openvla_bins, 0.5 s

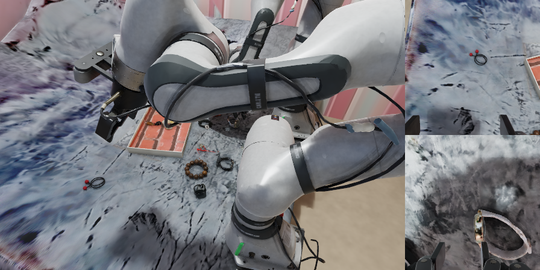R 178 -89 1177, 39 70 60, -73 -17 66, 45. L -199 -16 597, -42 54 73, 40 -61 68, 89. Camera 767, 0 -76 -66

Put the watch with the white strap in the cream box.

128 128 128 128 128 129 127 128 128 128 128 128 128 253
